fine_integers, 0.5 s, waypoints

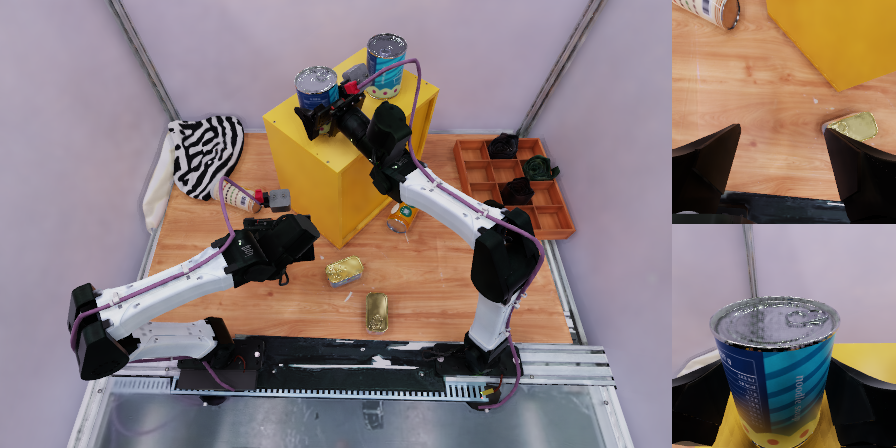R 445 74 410, 68 68 27, 71 -71 2, 85. L 217 149 188, 77 5 -64, 8 -100 2, 89. Camera -176 7 939, 51 3 -86, 2 -100 -2
44527,7399,41022,-14750,-6370,-19653,8509,21740,14937,18755,-28309,-1293,-13262,8860

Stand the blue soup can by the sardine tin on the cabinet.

44079,7399,39470,-13829,-5938,-19870,6770,13204,2027,14777,-27895,-627,-13789,8860
